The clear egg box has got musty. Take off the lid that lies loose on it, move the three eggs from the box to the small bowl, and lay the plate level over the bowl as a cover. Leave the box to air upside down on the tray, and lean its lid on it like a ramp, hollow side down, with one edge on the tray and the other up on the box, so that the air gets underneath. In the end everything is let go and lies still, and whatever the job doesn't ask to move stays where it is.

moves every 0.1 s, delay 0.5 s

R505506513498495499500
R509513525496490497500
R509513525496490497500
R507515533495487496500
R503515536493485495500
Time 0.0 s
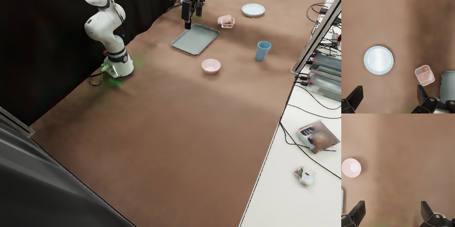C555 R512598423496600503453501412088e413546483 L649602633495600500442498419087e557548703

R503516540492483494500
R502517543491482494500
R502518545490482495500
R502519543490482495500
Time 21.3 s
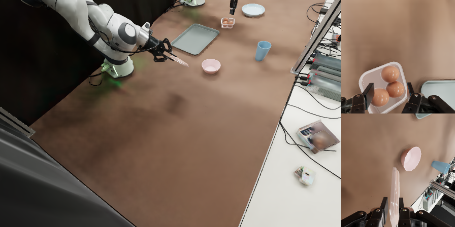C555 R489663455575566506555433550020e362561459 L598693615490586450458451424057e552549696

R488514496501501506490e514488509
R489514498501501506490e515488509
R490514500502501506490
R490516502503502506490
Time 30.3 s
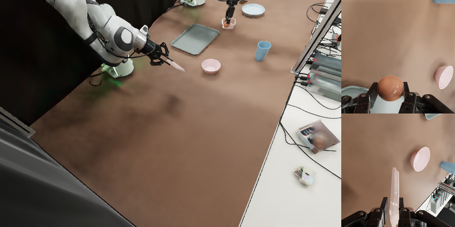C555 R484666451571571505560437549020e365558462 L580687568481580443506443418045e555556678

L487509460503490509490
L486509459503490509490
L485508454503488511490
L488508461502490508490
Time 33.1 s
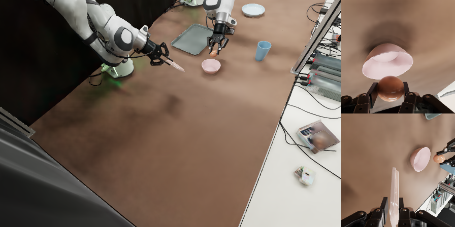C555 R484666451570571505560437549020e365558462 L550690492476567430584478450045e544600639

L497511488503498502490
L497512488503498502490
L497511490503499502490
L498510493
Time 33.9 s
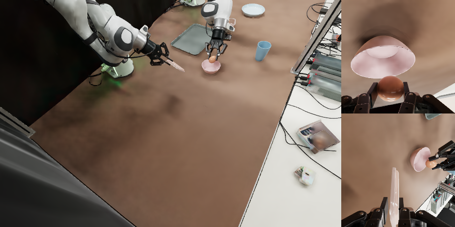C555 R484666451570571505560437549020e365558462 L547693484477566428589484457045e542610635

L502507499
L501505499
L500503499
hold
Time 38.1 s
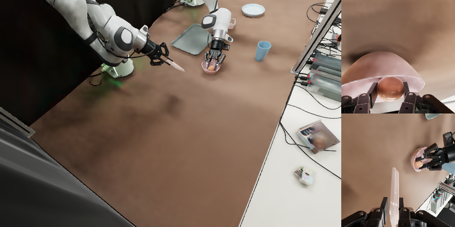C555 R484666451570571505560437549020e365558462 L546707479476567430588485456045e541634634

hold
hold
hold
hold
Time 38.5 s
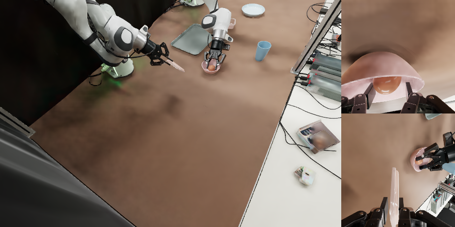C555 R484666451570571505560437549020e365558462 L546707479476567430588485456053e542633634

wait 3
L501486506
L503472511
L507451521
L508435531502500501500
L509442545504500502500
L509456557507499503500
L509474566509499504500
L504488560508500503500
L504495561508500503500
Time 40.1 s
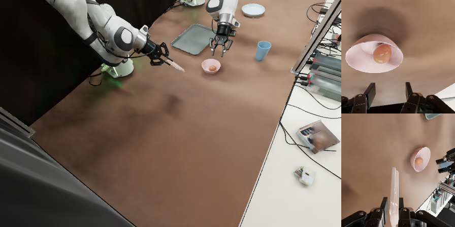C555 R484666451570571505560437549020e365558462 L555687489477570432591490459053e545603638

L505492559507499506500
L506493563508498506500
L503493556507499505500
L504493558507498506500
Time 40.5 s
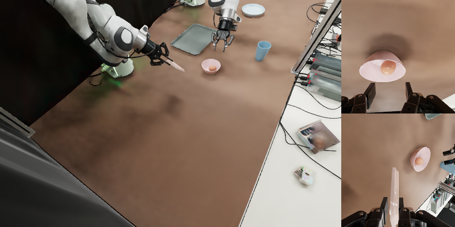C555 R484666451570571505560437549020e365558462 L559688501477574437592496461053e547591642

L505493559508497507500
L507493563509496507500
L505493555507497506500
L505492557507497506500
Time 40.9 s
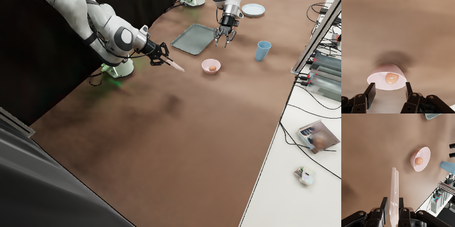C555 R484666451570571505560437549020e365558462 L563688513474577442593502462053e549583647

L505492558508497506500
L506493562509497506500
L504493555508498505500
L505492557508498505500
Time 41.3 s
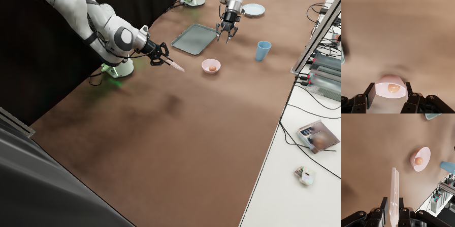C555 R484666451570571505560437549020e365558462 L567688524472580447593510465053e550577652

L505493559508498505500
L507493563509498505500
L504493555507498504500
L504492556507498505500
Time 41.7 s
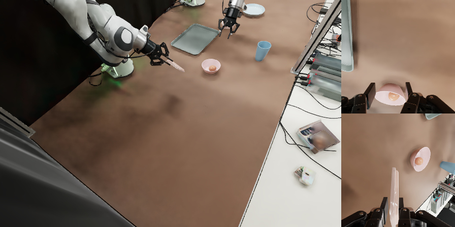C555 R484666451570571505560437549020e365558462 L572688536470582452594517470053e551571657

L504492557507498505500
L505493561509498506500
L503492553507498505500
L503491554507498505500
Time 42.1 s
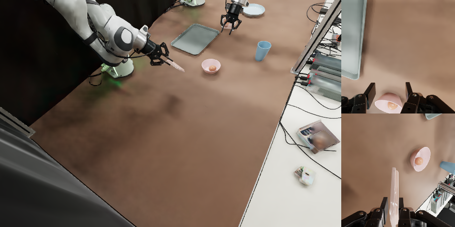C555 R484666451570571505560437549020e365558462 L576688548467584458594523474053e553567662

L503491555507498505500
L503492559508498505500
L501492551506498505500
L501491552506498505500
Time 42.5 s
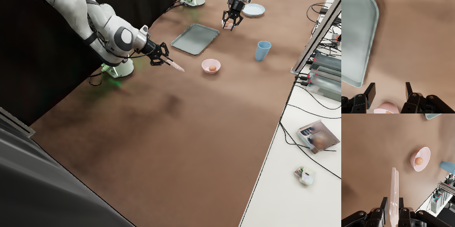C555 R484666451570571505560437549020e365558462 L580688560464586463593530479053e554563667

L501491553506498505500
L503492557507497506500
L500491549505498505500
L501493550505498505500
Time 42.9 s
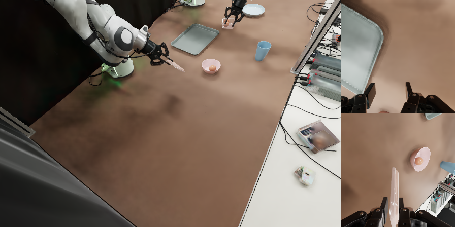C555 R484666451570571505560437549020e365558462 L585688572462587469592535484053e555560671

L500495550506498505500
L501497552507497505500
L499496546505498505500
L497499541504498504500
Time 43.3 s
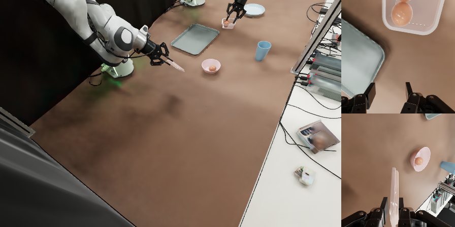C555 R484666451570571505560437549020e365558462 L589688584458587475591540490053e557558675

L494500535503499504500
L492502531502499504500
L491501527501500503500
L491501524501500503500
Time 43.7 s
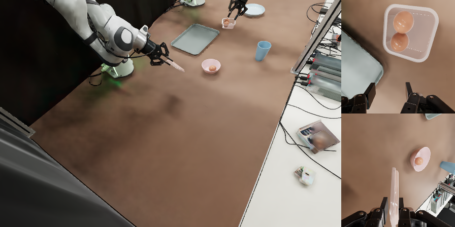C555 R484666451570571505560437549020e365558462 L594690596456587480589545496053e559557678

L491500521
L491500518
L491500517500501502500
L491501517
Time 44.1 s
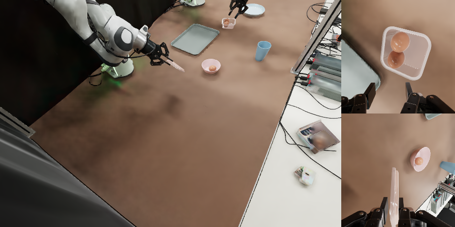C555 R484666451570571505560437549020e365558462 L596692604454587483588547500053e560557679

L491501517500501502500
L490501515
L489500512
L489499510
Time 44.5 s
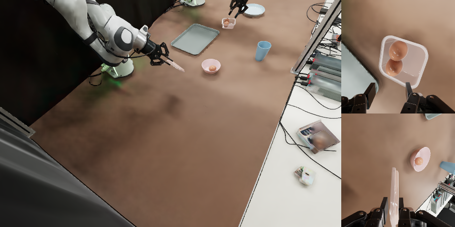C555 R484666451570571505560437549020e365558462 L596693607453587484588548502053e561557680

L489498509
L489498508
L490498507
L491496505
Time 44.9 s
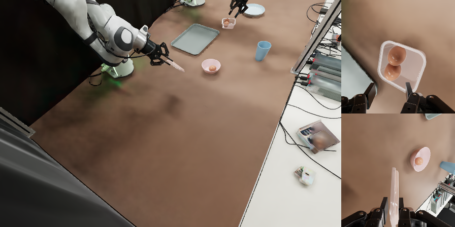C555 R484666451570571505560437549020e365558462 L597694610452587485587549503053e561557680

L494495502
L496494500
L498495498
L499498498
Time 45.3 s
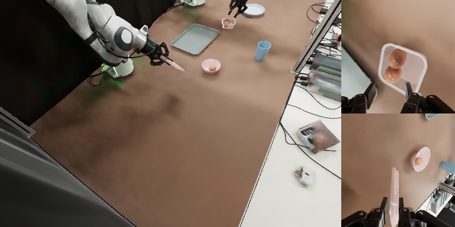C555 R484666451570571505560437549020e365558462 L596695611451586485587550504053e561557680

hold
L501503499
L502503499
L502503498
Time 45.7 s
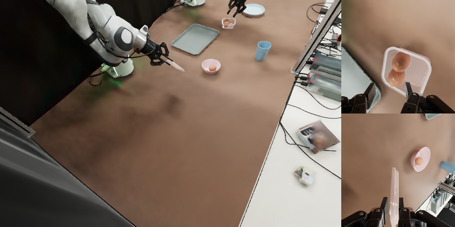C555 R484666451570571505560437549020e365558462 L594693612451586485587550501053e560556682

L502503498
L502503498
L502503498
L502503498
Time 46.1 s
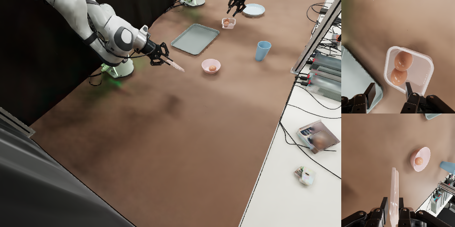C555 R484666451570571505560437549020e365558462 L594693612451586484587550501053e560555683

L501503499
L501503499
L501503499
L501502499
L501502499
L501501498
L501500498
L501500498
L501499497
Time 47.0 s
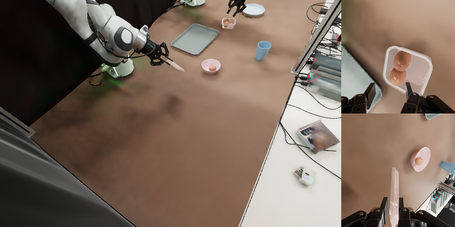C555 R484666451570571505560437549020e365558462 L594693612451586484587549501053e560555682

L501499497
L498511495
L497522494
L497523495
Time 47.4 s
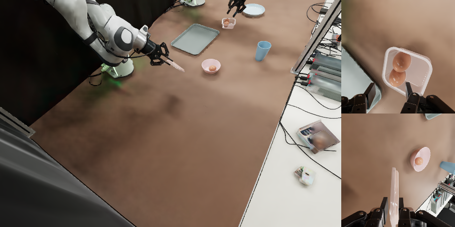C555 R484666451570571505560437549020e365558462 L594693612451586484587550502053e560556682

L495526496501500500495
L495523496501500500495
L495520495
L496515496
L496512496
L496509497
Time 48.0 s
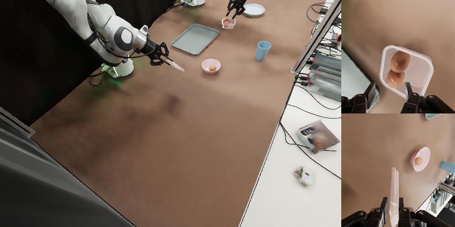C555 R484666451570571505560437549020e365558462 L593699611451586484587550502053e561558679

L496508497
L496508498
L496508498
L496508498
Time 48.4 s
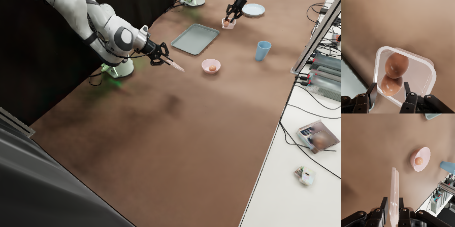C555 R484666451570571505560437549020e365558462 L591705610451586484587550502048e562560675

L497506499
L498504499
L499502499
hold
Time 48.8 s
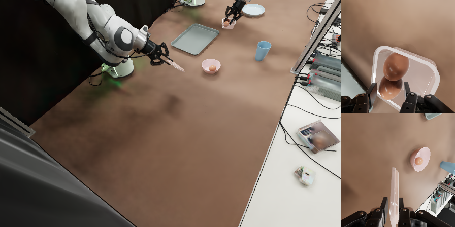C555 R484666451570571505560437549020e365558462 L590707609451586484587550502048e562561673

hold
hold
L500500500499501500460
L500500500499501500460
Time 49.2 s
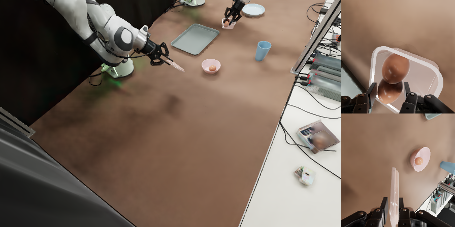C555 R484666451570571505560437549020e365558462 L589709609451586484587550502048e563562673

L500500500500500500460
L500500501500500500460
L500500500500500500460
L500500500500500500460
hold
